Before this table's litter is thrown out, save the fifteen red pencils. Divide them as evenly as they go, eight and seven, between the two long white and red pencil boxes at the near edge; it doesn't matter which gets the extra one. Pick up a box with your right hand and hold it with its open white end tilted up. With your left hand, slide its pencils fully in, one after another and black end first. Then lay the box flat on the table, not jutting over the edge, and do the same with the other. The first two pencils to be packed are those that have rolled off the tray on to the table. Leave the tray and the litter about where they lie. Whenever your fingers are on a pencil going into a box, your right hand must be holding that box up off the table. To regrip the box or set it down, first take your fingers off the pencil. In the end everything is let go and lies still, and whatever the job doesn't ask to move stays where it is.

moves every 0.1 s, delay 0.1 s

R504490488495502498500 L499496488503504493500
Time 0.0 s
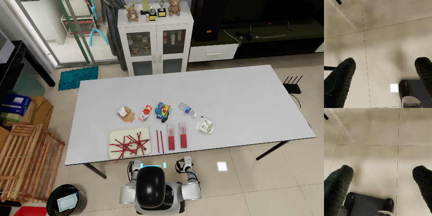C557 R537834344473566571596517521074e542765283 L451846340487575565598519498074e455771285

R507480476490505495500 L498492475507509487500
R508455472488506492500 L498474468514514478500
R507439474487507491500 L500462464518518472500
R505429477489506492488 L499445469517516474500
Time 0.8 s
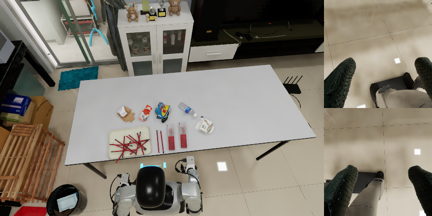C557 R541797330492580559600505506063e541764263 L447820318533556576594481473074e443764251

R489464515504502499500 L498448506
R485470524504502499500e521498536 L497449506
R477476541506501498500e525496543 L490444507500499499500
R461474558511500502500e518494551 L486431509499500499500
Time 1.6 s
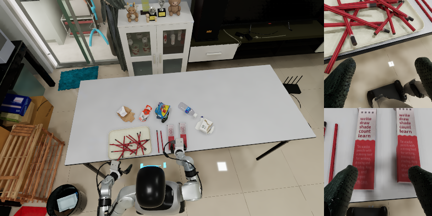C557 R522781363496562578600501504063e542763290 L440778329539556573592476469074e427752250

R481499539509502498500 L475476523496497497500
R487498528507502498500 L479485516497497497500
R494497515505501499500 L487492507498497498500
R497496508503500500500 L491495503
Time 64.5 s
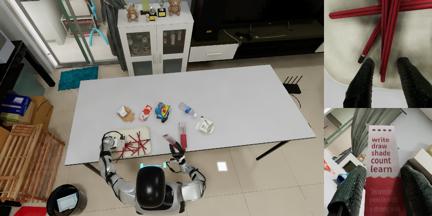C557 R517766354458450576573432496042e551759292 L416795361499596529491528405028e425738305

L501488497
L500476493
L502469491500500499506
L506469490501501499506
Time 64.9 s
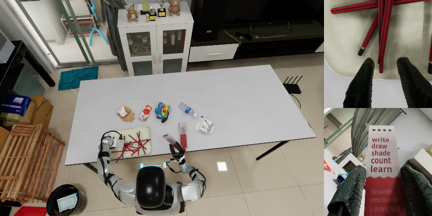C557 R517766354458450576573432496042e551759292 L415789359497596528490527404030e423737303

L507480494
L506490498
L504497501
hold
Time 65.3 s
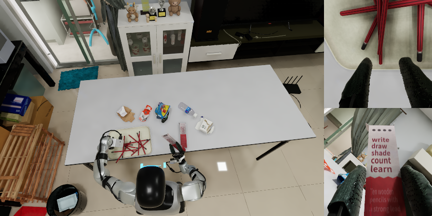C557 R517766354458450576573432496042e551759292 L416784357498596528489528405033e420735299

hold
hold
hold
hold
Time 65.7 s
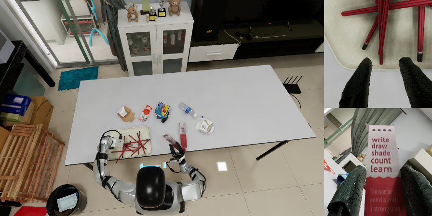C557 R517766354458450576573432496042e551759292 L416784357498596529490528405033e420735299

hold
L507497500500506499500
L514495501500513498500
L512500503500511498484
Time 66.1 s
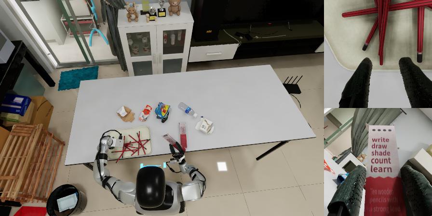C557 R517766354458450576573432496042e551759292 L417784357500596529487528405033e420735300

L506508505500506499484
L502516506500502500491
L499520507
L498518506
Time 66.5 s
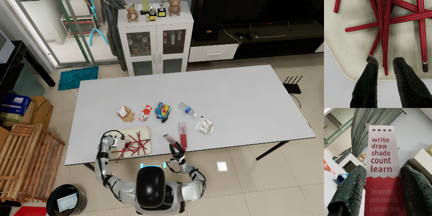C557 R517766354458450576573432496042e551759292 L420787359505596529481529406018e422736302

L497515505
L497510503
L498507502
L498504501
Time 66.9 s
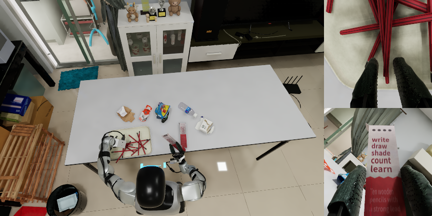C557 R517766354458450576573432496042e551759292 L420792360504596529481529406018e424737304

L499502501
L500501501500501501483
L500500501500501501483
L500500501500501501495
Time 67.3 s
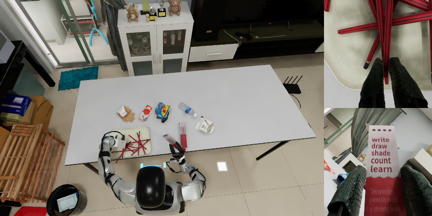C557 R517766354458450576573432496042e551759292 L420792360504596529481529406005e424738304

hold
hold
hold
L500492500500500500507
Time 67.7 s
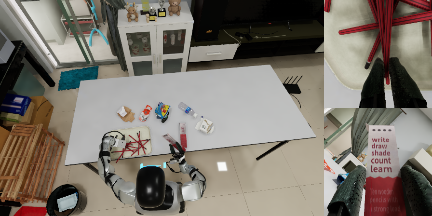C557 R517766354458450576573432496042e551759292 L420792361504596529480529406005e424737305

L500485500
L510467502507504500500
L520452506514507500500
L538441510526513501500
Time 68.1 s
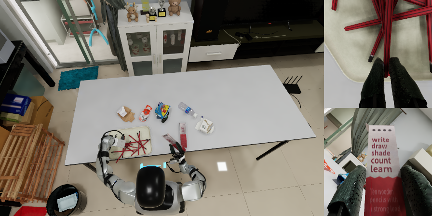C557 R517766354458450576573432496042e551759292 L420783361502594534476534409005e421735301

L552438513534518501500
L557436514539521501500
L558433516541522501500
L554432515542521502500
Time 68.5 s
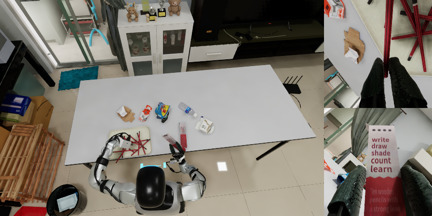C557 R517766354458450576573432496042e551759292 L437764365512573567456565438005e416732292

L552432514542520503500
L551432513542519503500
L549432512541519503500
L548431511542519504500
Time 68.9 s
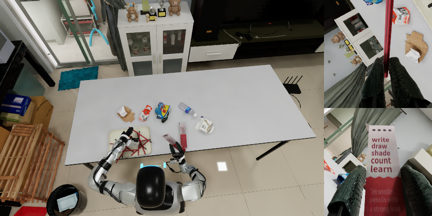C557 R517766354458450576573432496042e551759292 L456743371531535589444582487005e416732293

L546432510542519504500
L544445506537517504500
L541458505532514504500e518514523
L530480501521508503500e515515516
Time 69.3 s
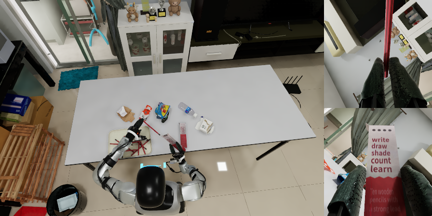C557 R517766354458450576573432496042e551759292 L472724375549499587444576533005e419735299

L520496498512503502500
L506500498506499501500
L503498498503500500500
L499497499
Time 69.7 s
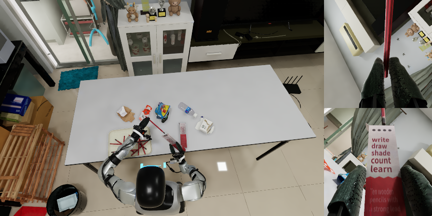C557 R517766354458450576573432496042e551759292 L479722375554489583444569546005e423739302

L499497499
L499497499
L499497499
L499497499
L499497500
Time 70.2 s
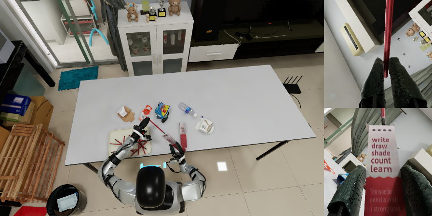C557 R517766354458450576573432496042e551759292 L479722375554488583444569546005e423739302

L499498500
hold
hold
hold
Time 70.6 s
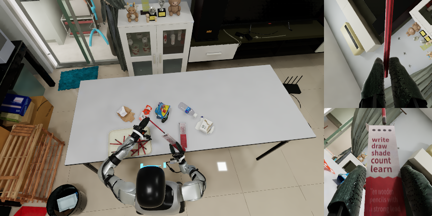C557 R517766354458450576573432496042e551759292 L479722375554488583444569546005e423739302

hold
L500502500
L501504500498501499500
L503506498
L506507497
L509510496
L511512495
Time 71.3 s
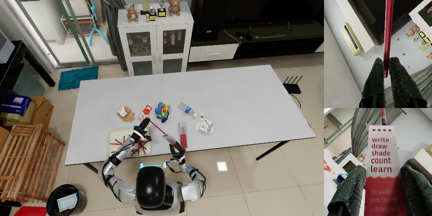C557 R517766354458450576573432496042e551759292 L480723374554488583445570546005e423740302

L515519493
L518522491
L523527489
L526530486
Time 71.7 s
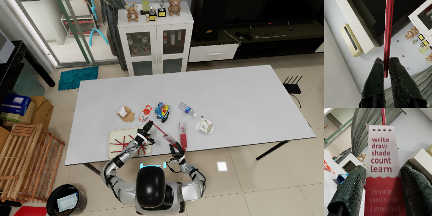C557 R517766354458450576573432496042e551759292 L485730372554488583446571546005e426745302

L527533485
L527533485
L528533485
L528534486
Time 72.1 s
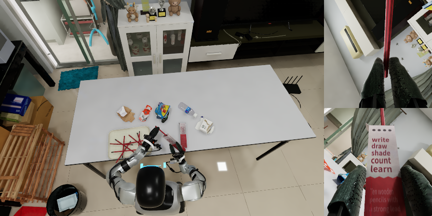C557 R517766354458450576573432496042e551759292 L495742367554488583446571545005e432754301

L522527489
L516519492
L509510494501501502530
L506506495500501501530
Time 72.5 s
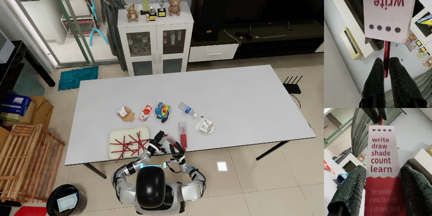C557 R517766354458450576573432496042e551759292 L500748364554488584445570545010e437758300

L505504496500501501518
L505504496
L504504496
L505504496
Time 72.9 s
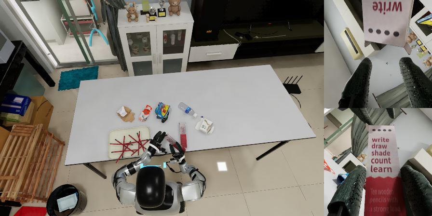C557 R517766354458450576573432496042e551759292 L501749364553488584444569546034e437759300

L504502497
L493499493498501499500
L483497489497500499500
L469504489486493494500
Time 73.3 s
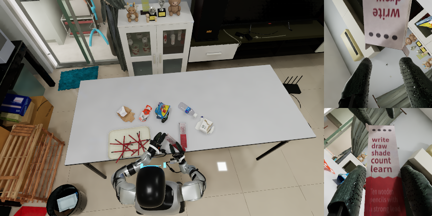C557 R517766354458450576573432496042e551759292 L500750362554489583444569545034e436759299

L461510493475487489500
L458517497467482486500e486496489
L459521500464481485500e491495495
L461526501463480485500
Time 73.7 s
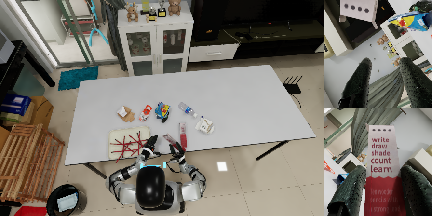C557 R517766354458450576573432495042e551759292 L485756360537515592449586506034e429757293

L460528501463480486500
L460529501462480486500
L460529501462480486500
L460528501462480486500
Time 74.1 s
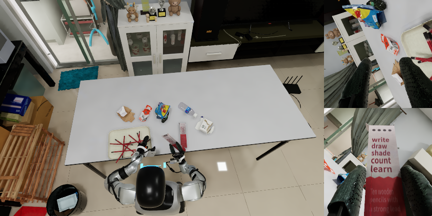C557 R517766354458450576573432495042e551759292 L473765359521547586465586462034e428756294

L458529501462479487500
L458529500462479486500
L458529500462479486500
L462526499465480487500
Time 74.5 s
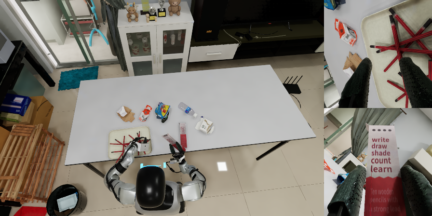C557 R517766354458450576573432495042e551759292 L460774359513578561493562422034e428753298

L466523499468482488500
L475517499476487491500
L482512499483491493500e496483509
L490506499491495496500e495487505
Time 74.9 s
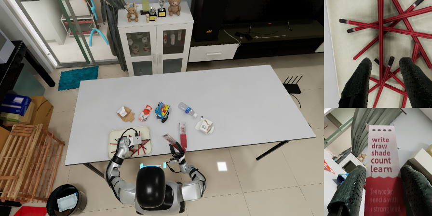C557 R517766354458450576573432495042e551759292 L449781359514593534516532407034e428749302

L496503499496498498500
L501502499
hold
L499499502
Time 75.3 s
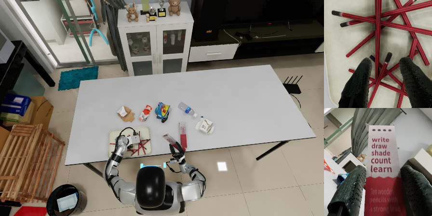C557 R517766354458450576573432495042e551759292 L448783358515594529519526405034e427746303

L499499502
L499499501
L499498501
L499498501
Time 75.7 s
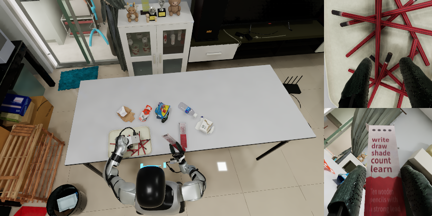C557 R517766354458450576573432495042e551759292 L447783358516594529520526405034e427746303

L500498501
hold
hold
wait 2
L501508508502503496483
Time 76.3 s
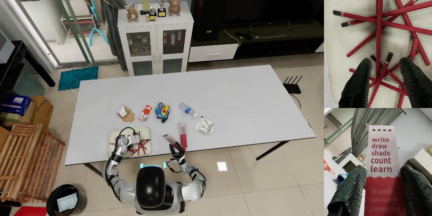C557 R517766354458450576573432495042e551759292 L447782358516594529520526405034e427746303

L503517515504507493483
L505522515503506493491
L507523511501503496500
L506520507
